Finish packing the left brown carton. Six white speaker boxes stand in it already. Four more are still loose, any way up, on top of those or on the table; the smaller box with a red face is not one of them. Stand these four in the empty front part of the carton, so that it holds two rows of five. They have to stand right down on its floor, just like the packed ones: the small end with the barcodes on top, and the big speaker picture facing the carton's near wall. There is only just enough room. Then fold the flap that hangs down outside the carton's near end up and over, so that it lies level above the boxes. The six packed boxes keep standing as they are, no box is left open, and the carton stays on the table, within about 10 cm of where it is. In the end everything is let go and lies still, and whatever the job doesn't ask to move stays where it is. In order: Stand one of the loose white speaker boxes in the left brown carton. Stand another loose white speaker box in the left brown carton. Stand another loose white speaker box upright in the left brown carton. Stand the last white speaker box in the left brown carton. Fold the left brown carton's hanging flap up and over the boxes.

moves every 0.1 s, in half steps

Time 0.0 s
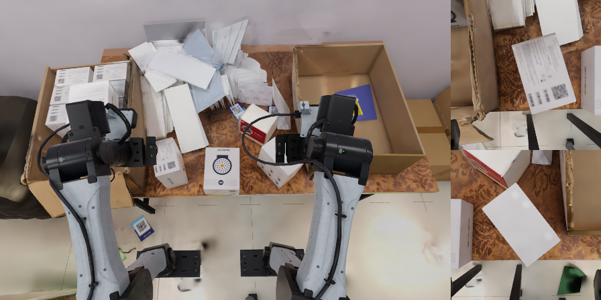C566 R543644316499589545600501502098 L440643315502589546600496502098

L496498506507488495500
L492498512511476489500
L488496518517464482500
L486490519522458480500
L482484520527452476500
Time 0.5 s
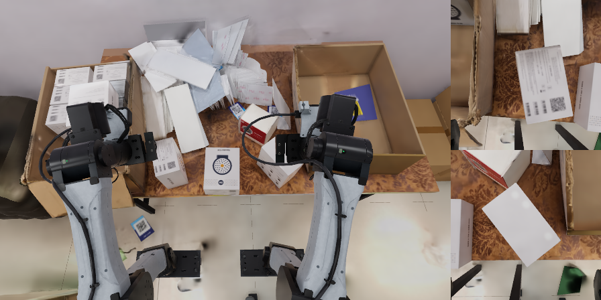C566 R543644316499589545600501502098 L439644317501586551598489517098

L481482523529452475500
L479480524531450474500
L478482526530452473500
L476482525530452473500
L474480526532452472500
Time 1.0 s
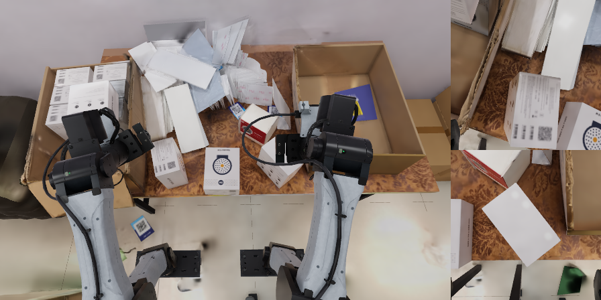C566 R543644316499589545600501502098 L435643321496578562586472542098

L473478524532452474500
L471476523532452474500
L468476522534452473500
L463476522534452473500
L462478518534452473500
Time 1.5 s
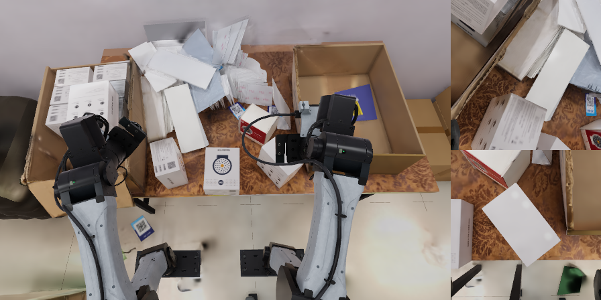C566 R543644316499589545600501502098 L430643324489569571566451557098

L460474519534452473500
L459474517535454475500
L459474515537454474500
L456476514537454474500
L455476512537454474500
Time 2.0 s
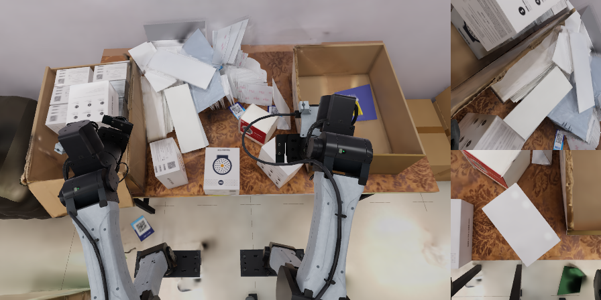C566 R543644316499589545600501502098 L423642326480560577539432563098

L454474510539454473500
L453474506539456473500
L451474503539456475500
L451472503541456474500
L453474502540460477500
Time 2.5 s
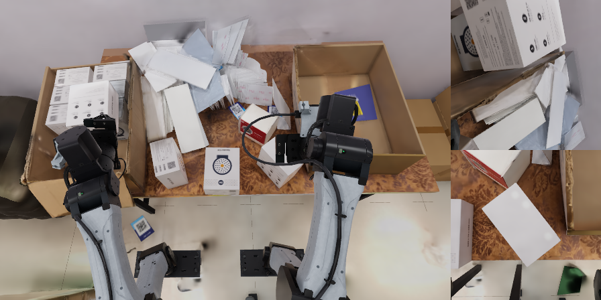C566 R543644316499589545600501502098 L416642327468550580510417556098

L457476500537464480500
L462476498533468484500
L474476500526478489500
L475476497522480491500
L474478495522480491500
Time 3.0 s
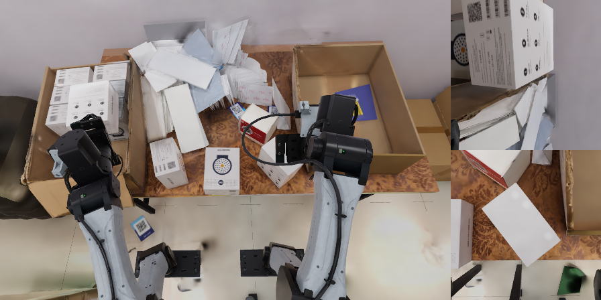C566 R543644316499589545600501502098 L411641328460543581493411544098

L474484494522480491500
L474486494522480491500
L480484493519484494500
L484482493514488498500
L489482494511492500500
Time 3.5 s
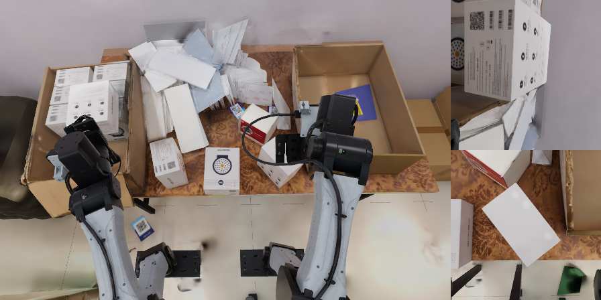C566 R543644316499589545600501502098 L408641327456540580485408537098

L491484495509494501500
L493486494507496501500
L493486494505496502500
L496488495505496502500
L497494497
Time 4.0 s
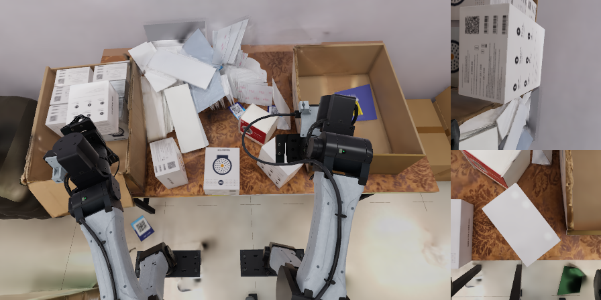C566 R543644316499589545600501502098 L407639327454537581484407534098

hold
hold
hold
hold
L489518520511500506500
L477532538523500514500
